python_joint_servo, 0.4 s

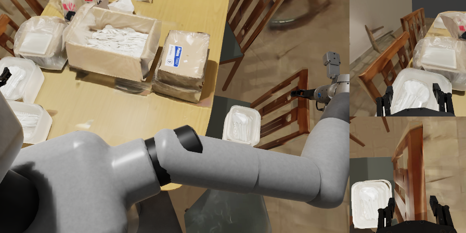R joints -68 59 63 -58 48 45 36, 102 -822 118, 33 -27 -90, -55 -83 5, 63. L joints -1 8 0 -102 -7 28 -8, 570 222 154, 95 -15 -28, -15 -99 0, 72. Camera -73 -184 858, 34 -18 -92, -37 -93 5
right.servo_j([-1.195, 1.030, 1.103, -1.015, 0.844, 0.787, 0.635])
right.gripper.move(0.063)
left.servo_j([-0.010, 0.142, 0.004, -1.776, -0.121, 0.495, -0.132])
left.gripper.move(0.072)

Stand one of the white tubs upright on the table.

right.servo_j([-1.216, 0.783, 1.312, -1.423, 0.795, 0.882, 0.541])
right.gripper.move(0.056)
